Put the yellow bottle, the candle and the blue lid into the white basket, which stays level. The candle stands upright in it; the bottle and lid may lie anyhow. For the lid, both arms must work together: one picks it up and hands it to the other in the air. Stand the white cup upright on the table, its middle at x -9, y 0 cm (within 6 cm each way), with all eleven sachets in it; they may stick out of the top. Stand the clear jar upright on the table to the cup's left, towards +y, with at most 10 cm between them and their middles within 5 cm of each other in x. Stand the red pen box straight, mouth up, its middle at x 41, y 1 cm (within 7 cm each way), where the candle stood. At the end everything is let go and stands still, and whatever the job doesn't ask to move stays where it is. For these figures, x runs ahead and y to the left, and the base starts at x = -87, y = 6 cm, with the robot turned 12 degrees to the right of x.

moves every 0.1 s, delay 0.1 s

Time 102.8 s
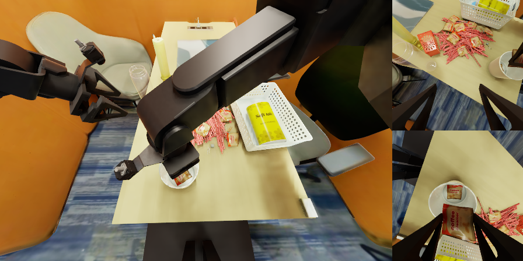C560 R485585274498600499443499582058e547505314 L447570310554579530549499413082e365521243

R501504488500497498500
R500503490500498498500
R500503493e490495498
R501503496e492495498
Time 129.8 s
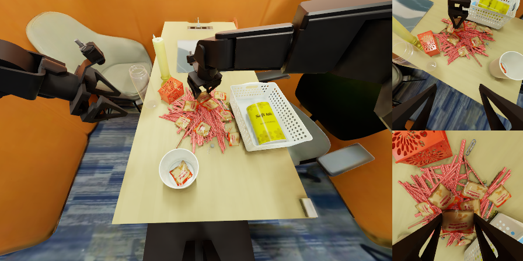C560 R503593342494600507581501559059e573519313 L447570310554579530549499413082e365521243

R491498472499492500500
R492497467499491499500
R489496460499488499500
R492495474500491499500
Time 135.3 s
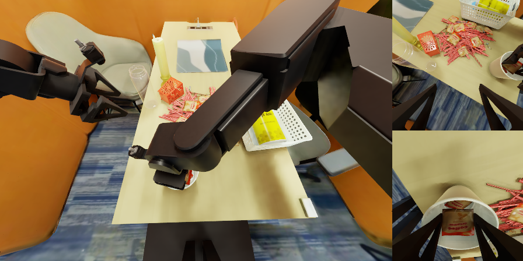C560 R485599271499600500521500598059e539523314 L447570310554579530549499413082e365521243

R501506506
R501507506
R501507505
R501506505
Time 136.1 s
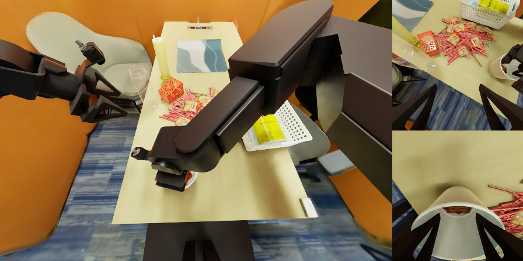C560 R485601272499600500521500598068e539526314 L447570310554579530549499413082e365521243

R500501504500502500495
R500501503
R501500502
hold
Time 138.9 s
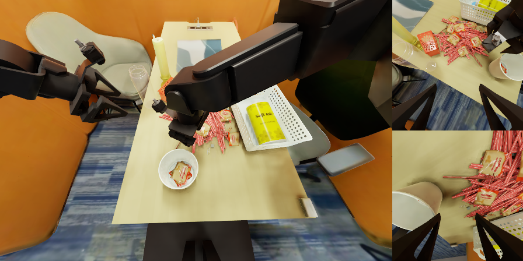C560 R495590297507600496542501591067e559511314 L447570310554579530549499413082e365521243

R512508533502507497500
R512510528501507497500
R507506519502504498500
R505506513501503499500
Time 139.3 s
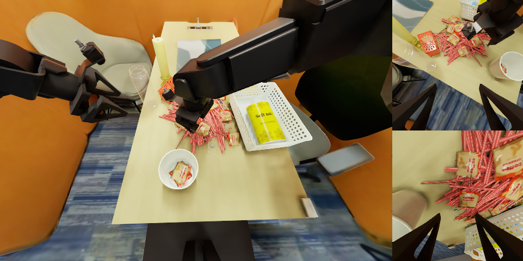C560 R499593309510600497550497586067e562509314 L447570310554579530549499413082e365521243

R505508510500502499500
R506509511500503498500e498499500
R506508509500503498500e497498500
R504505507
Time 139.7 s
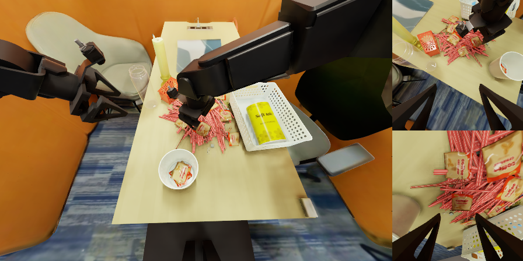C560 R502597313511599497554497584067e562510314 L447570310554579530549499413082e365521243

R500500505
R501502504
R501504504500501499500
R502506504
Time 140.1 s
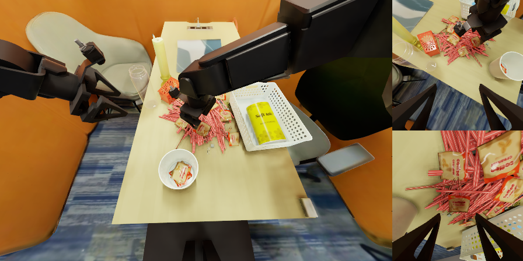C560 R502598315512599497555496584067e562510314 L447570310554579530549499413082e365521243

R501507503
R501505500
R500502499
hold
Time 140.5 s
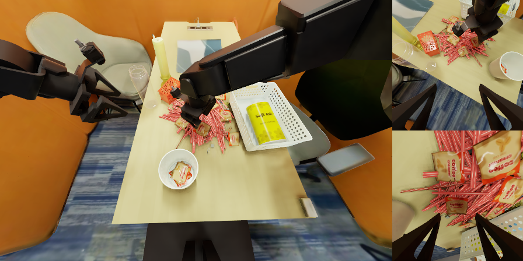C560 R502599316512599496556496583067e562511314 L447570310554579530549499413082e365521243

hold
R501504497502500499500
R503507495503500498500
R504509489502499497500
R503509487502498497500
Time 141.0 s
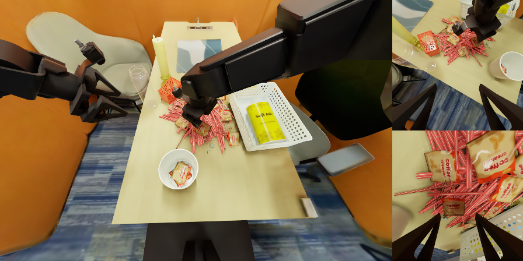C560 R504601317513599500558493581067e562511314 L447570310554579530549499413082e365521243

R500509489501497498500
R497509491500497499500
R497509494e499513501
R498508495e500513501
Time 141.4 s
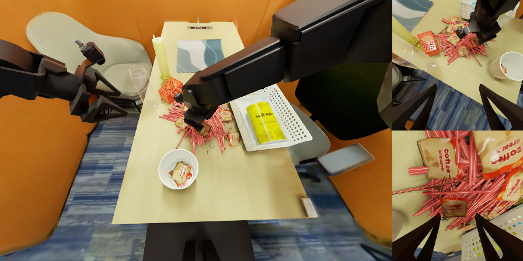C560 R505604316516599502557489581067e561513315 L447570310554579530549499413082e365521243

R497508494
R496504498
R497503500
R498505499
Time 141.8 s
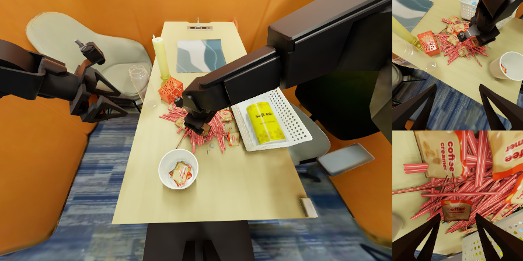C560 R505607314516599501556490582067e561517315 L447570310554579530549499413082e365521243

R498506499
R498506499e501510500
R499505499e502510500
R498505496
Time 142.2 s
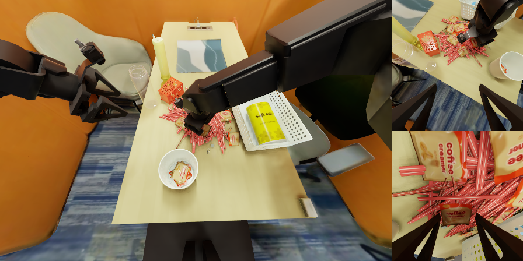C560 R505609314516599502556489582067e561519315 L447570310554579530549499413082e365521243

R499503499
R499504499
R500503499
R500502499
R499502499
R499502499
R499502499
R499502499
R500502499
hold
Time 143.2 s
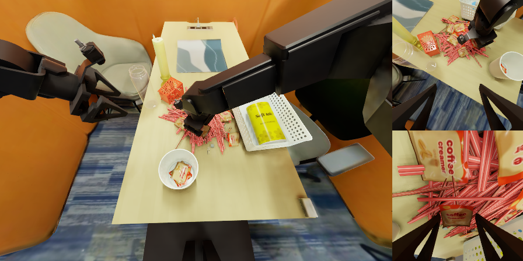C560 R505610314516599502556490582067e561521315 L447570310554579530549499413082e365521243

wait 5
R500500499
R500499499
hold
hold
hold
R500500499
R500500499500500500495
R499500499500500500495
R500500499500500500495
R500500500500500500495
R500500500500500500495
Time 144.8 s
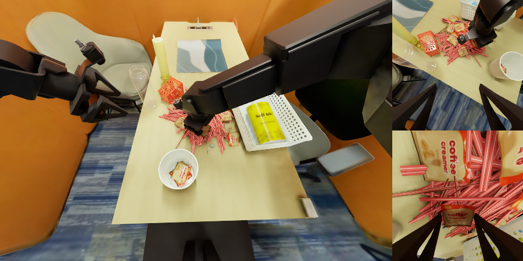C560 R505610314515599502556490582061e561521315 L447570310554579530549499413082e365521243

R500500500500500500495
R500499500500500500495
R500499500500500500495
R500499500500500500495
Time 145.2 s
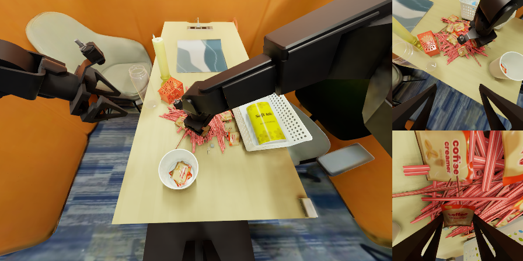C560 R505610314515599502556490582055e561521315 L447570310554579530549499413082e365521243

R500499500500500500495
R500499500500500500495
R500499500500500500508
hold
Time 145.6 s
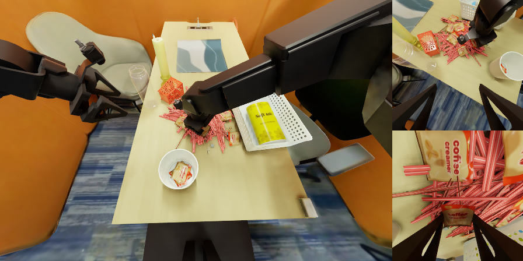C560 R505610314515599502556490582054e561521315 L447570310554579530549499413082e365521243

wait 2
R500498501
R500496501
R499492502
R499489503501500500500
R499485505
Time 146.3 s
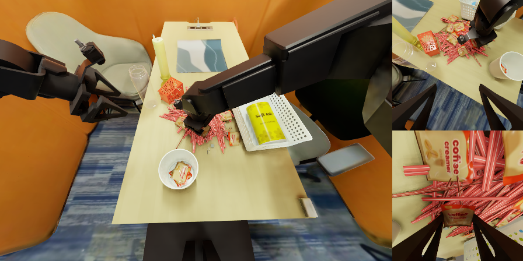C560 R505610314516599501556490582054e561521315 L447570310554579530549499413082e365521243

R498481505502499500500
R498483507503499501500
R497487506503499501500
R499491504
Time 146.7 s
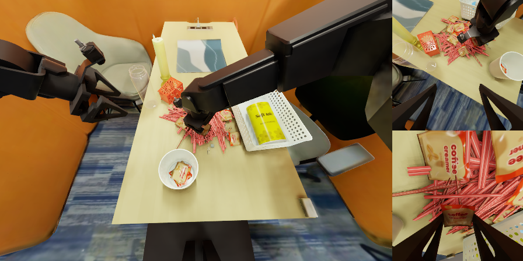C560 R505607314516599501556490582054e561519315 L447570310554579530549499413082e365521243

R499492504
R499492505
R499492505
R499493505
R499495503
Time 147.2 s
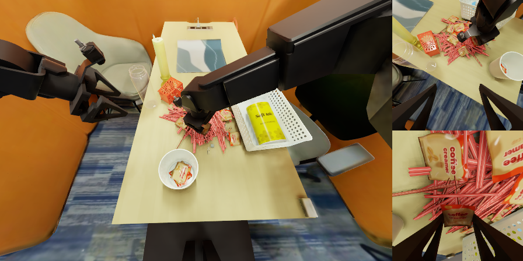C560 R505606315516599503556489582054e561518315 L447570310554579530549499413082e365521243

R500498501
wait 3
R498493498
R497487496500499501500
R493479488500497502500
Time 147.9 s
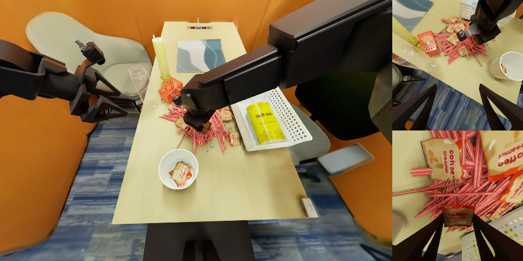C560 R504603314515599503555489583054e562516315 L447570310554579530549499413082e365521243

R491475482499496502500
R486472471498492503500
R482471464499490503500
R481479460498490503500e482483499
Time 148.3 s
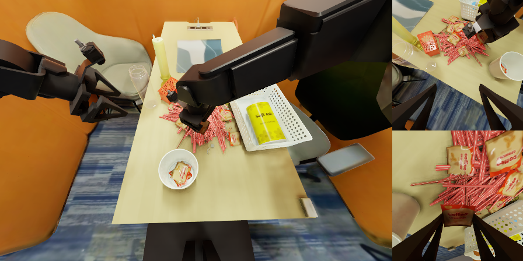C560 R501592306512599503551491585054e561511314 L447570310554579530549499413082e365521243

R479488458498488504500e477489500
R483492463499489503500
R484496462498490503500
R482499461498490503500
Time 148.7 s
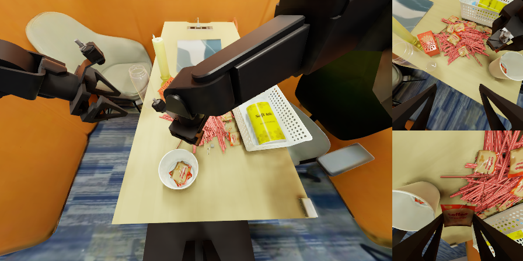C560 R495588293507600503541495591054e555507314 L447570310554579530549499413082e365521243

R483502461497490503500
R488503470497492502500
R491505474497494501500
R491506475497495501500
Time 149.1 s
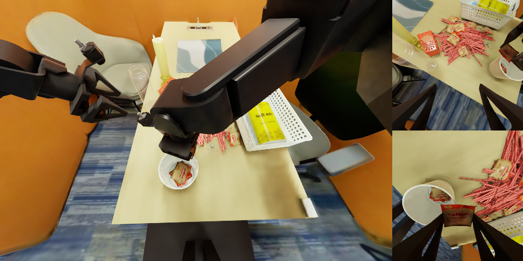C560 R491587284504600504533495594054e548508314 L447570310554579530549499413082e365521243

R490505474497494501500
R492505477497495501500
R493505481497496501500
R494505483497497501500
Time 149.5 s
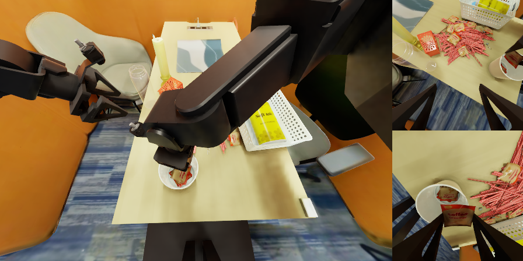C560 R488587279502600503528497596054e544509314 L447570310554579530549499413082e365521243

R494505484497497501500
R494504484497497501500
R494504484498497501500
R494504484498497501500
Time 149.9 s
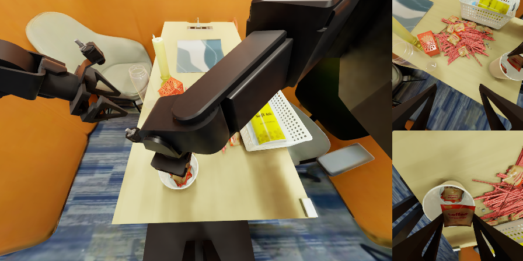C560 R487587276501600502527498596054e542510314 L447570310554579530549499413082e365521243

R496504486497497500500
R497504490497498500500
R498504492
R498504493
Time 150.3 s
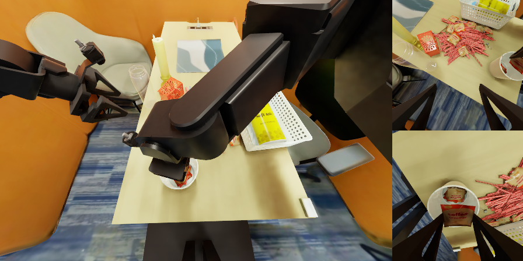C560 R486587274500600502525498597054e541511314 L447570310554579530549499413082e365521243

R498504493
R498504493
R498503494
R498502497
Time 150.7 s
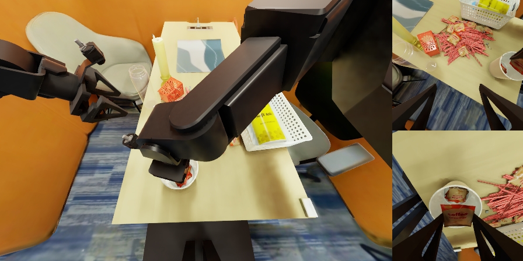C560 R486588272501600500524500597054e540512314 L447570310554579530549499413082e365521243

hold
hold
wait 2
R499507501
R499513502
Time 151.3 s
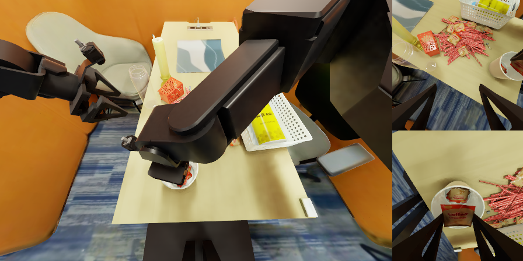C560 R486588272500600500524500597054e540513314 L447570310554579530549499413082e365521243

R499518502
R499518503
R499516503
R500515503
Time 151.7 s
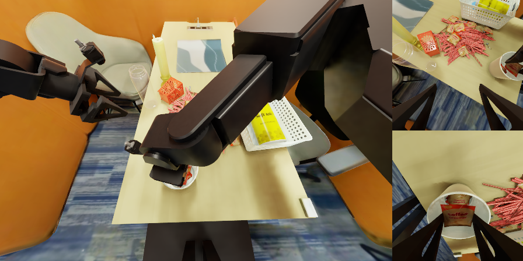C560 R485594272500600499523501597054e538517314 L447570310554579530549499413082e365521243

R501509502e502513501
R501508501e502514501
R501509500
R501508504
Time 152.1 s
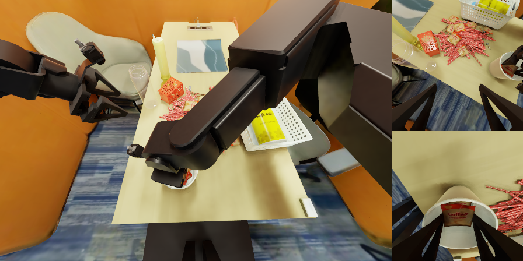C560 R484598271500600499523501597054e538522314 L447570310554579530549499413082e365521243

R502508505
R502509504
R502508503
R502507503
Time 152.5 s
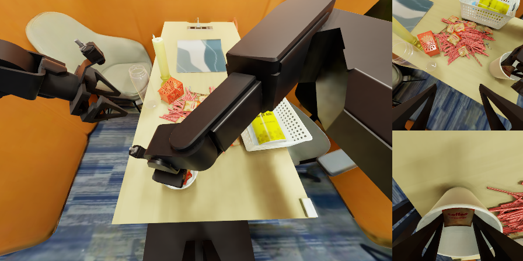C560 R485601272500600499523501597054e538524314 L447570310554579530549499413082e365521243

R502506504e505511500
R502505503501501500514e506510500
R503504500
R504501503
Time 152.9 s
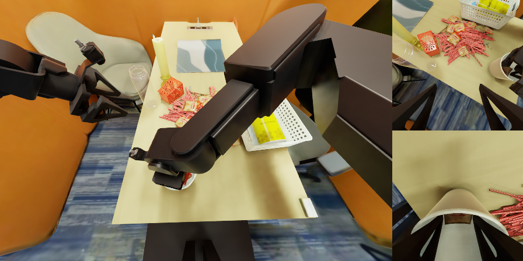C560 R484602271499600500522500597062e538527314 L447570310554579530549499413082e365521243

R504501503500501499496
R504501503
R504501503
R504501503
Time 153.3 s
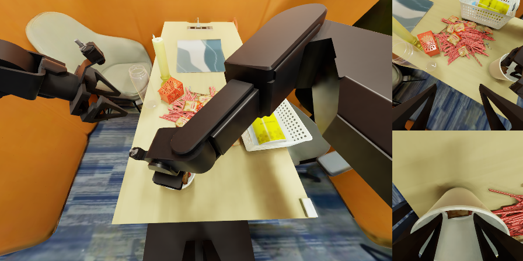C560 R484602272499600500523500597059e538527314 L447570310554579530549499413082e365521243

R502501502
hold
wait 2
R500496504500500500493
R500492507500500500493
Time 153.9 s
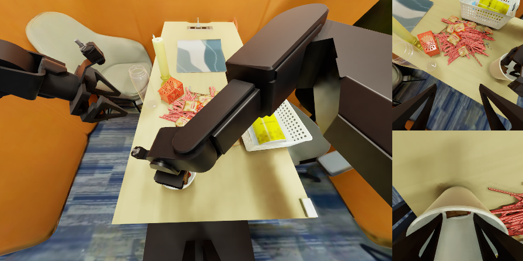C560 R485603272500600500522500597056e539526314 L447570310554579530549499413082e365521243

R500486508
R498481507
R497473506
R498468503
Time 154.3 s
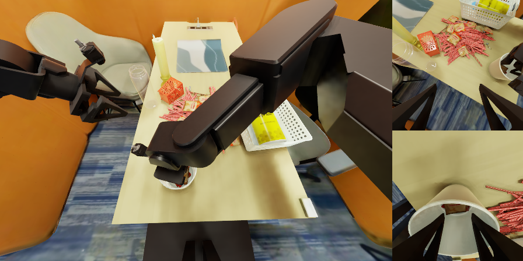C560 R485600273501600498524501597052e540524314 L447570310554579530549499413082e365521243

R498463502
R498462502
R499474509502499502520
R501487516502499503520
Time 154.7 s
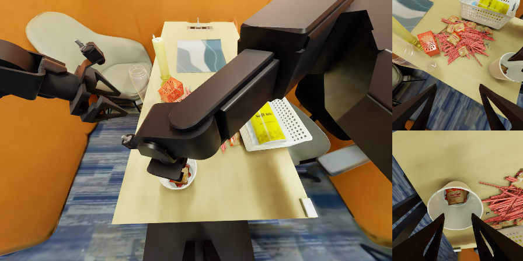C560 R485587274501600499522501597060e544516315 L447570310554579530549499413082e365521243

R505495528501499502511e523481500
R505496539502499502500e528478499
R507495548504501501500
R507498546503501502500
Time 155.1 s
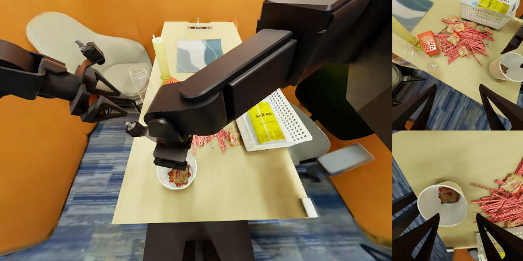C560 R487587282499600497518503598070e551512315 L447570310554579530549499413082e365521243

R506499543503501502500
R506498544503501502500
R506498544503500502500
R507498545503501502500
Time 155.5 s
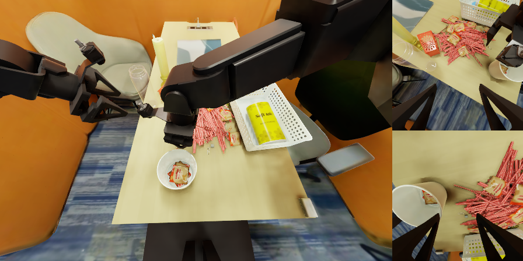C560 R489588297495600497515504599070e562511314 L447570310554579530549499413082e365521243

R507498545503501502500
R507498546503501502500e511491497
R507499545503501501500
R508498546503501501500
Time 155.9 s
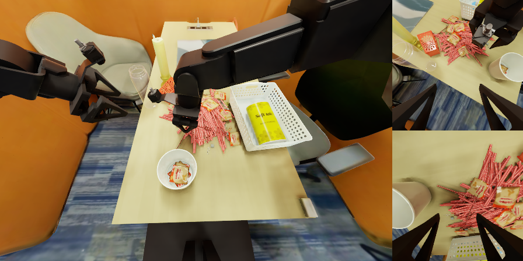C560 R491590310493600496512505599070e566511314 L447570310554579530549499413082e365521243

R507498546503501502500
R508498545503502502500
R508503543502501501500
R507506538502500501500
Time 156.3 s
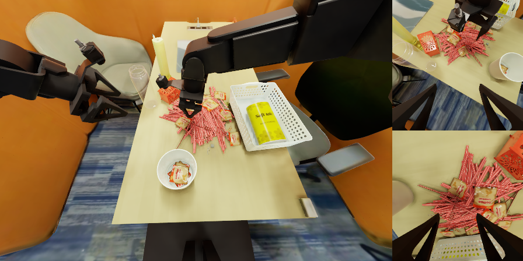C560 R493590325491600497510504599070e568511313 L447570310554579530549499413082e365521243

R505507534
R502507519500501501500e500511501
R501507514e500512501
R498506511
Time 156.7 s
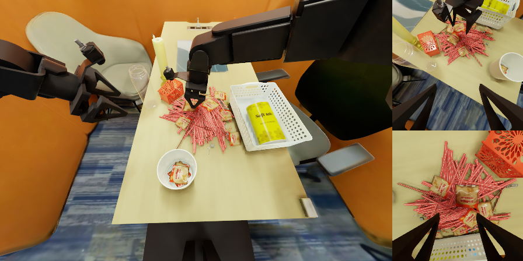C560 R496594336490599498510503599070e569513314 L447570310554579530549499413082e365521243

R498503514501500502500
R498501513
R497502508
R496501504
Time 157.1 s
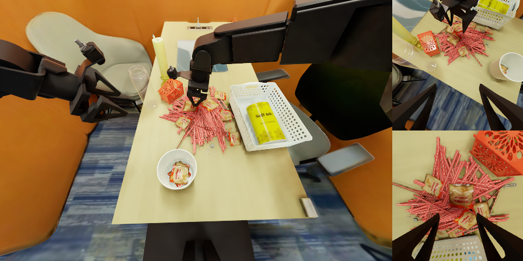C560 R498595340490599499510502599070e569515314 L447570310554579530549499413082e365521243

R494502503500498501500
R494504503
R494506505
R494505502
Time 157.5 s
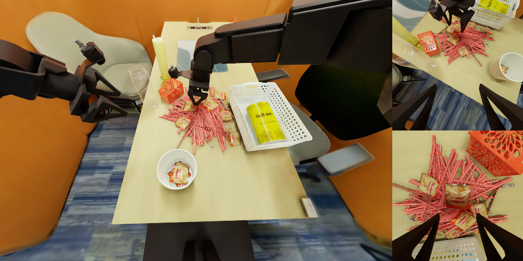C560 R498596342489599499510502600070e568516314 L447570310554579530549499413082e365521243

R493502501
R493500499
R493500498
R493500498
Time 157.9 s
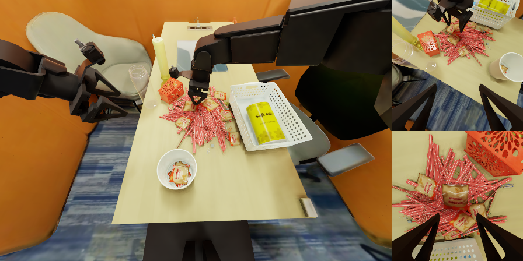C560 R498597343489599499510502599070e567516314 L447570310554579530549499413082e365521243

R493500498
R495500498
R498500499
hold
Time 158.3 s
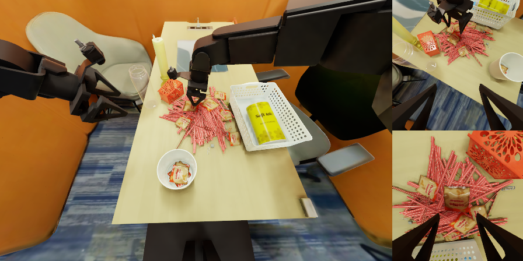C560 R497597343489599499509502600070e567517314 L447570310554579530549499413082e365521243

hold
R497503499
R495506498501501501500
R493509497502501501500
R493509495
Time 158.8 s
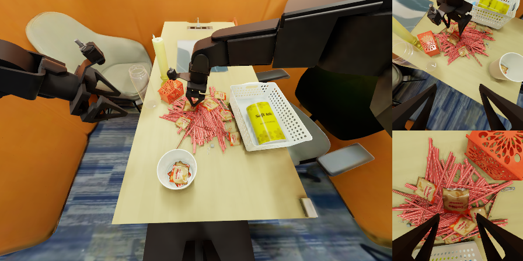C560 R496599343488599501511501599070e566518314 L447570310554579530549499413082e365521243

R495508494
R496509495
R499509497
R500509498
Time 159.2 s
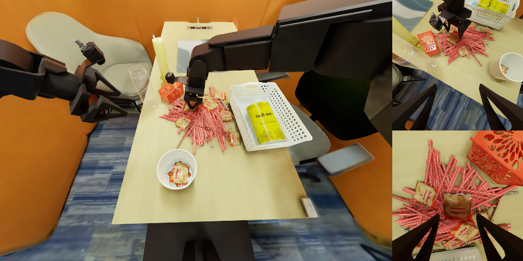C560 R494602342487599501510500600070e565520315 L447570310554579530549499413082e365521243

R501509499
R502509501
R501508500
R501508500
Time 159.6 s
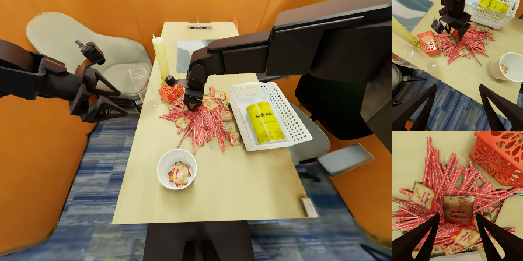C560 R494604342487599501510500600070e564522315 L447570310554579530549499413082e365521243

R501507500
R502507500
R502506500
R502505500
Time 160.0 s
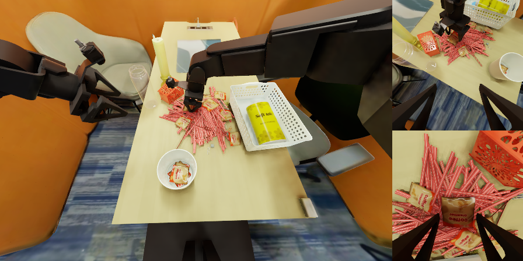C560 R494607342487599501510500599070e564523315 L447570310554579530549499413082e365521243

R501504499
R501502499
R501502500
R501502500
R502502500
R501501499
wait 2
R501501499500500499495
R501500500500500499495
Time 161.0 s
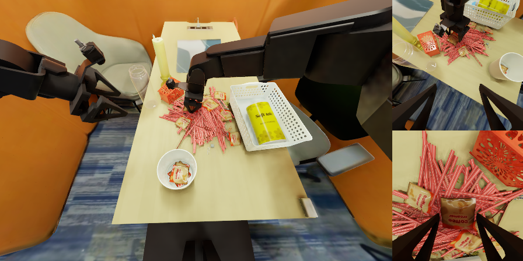C560 R494607342487599501510500599069e563523315 L447570310554579530549499413082e365521243

R500500499500500500495
R500500499500500500495
R500500500500500500495
R500500500500500500495
